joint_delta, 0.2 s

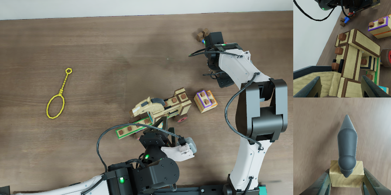R joints 4 123 88 -52 30 82, 416 -299 43, 8 -50 -86, -98 -20 2, 30. L joints -78 67 38 -3 -48 29, 196 -34 212, 85 -39 -35, -50 -44 -74, 43. Camera 29 31 896, 35 -1 -94, -3 -100 0

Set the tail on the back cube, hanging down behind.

R513416535412435504470
